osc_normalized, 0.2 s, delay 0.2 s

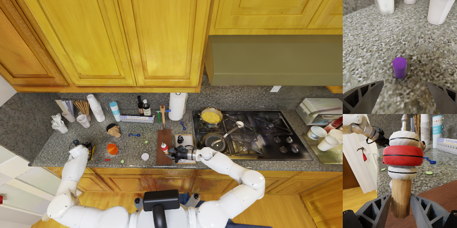R 442 -28 108, 28 92 -26, 92 -33 -21, 23. L 565 656 56, 60 43 -68, 58 -81 0, 59. Camera -87 -37 1111, 67 -4 -74, -6 -100 -1

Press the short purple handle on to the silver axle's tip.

[0.000, 0.000, 0.000, 0.000, 0.000, 0.000, 1.00, -0.003, 0.000, -0.003, 0.000, 0.000, 0.000, -0.55]
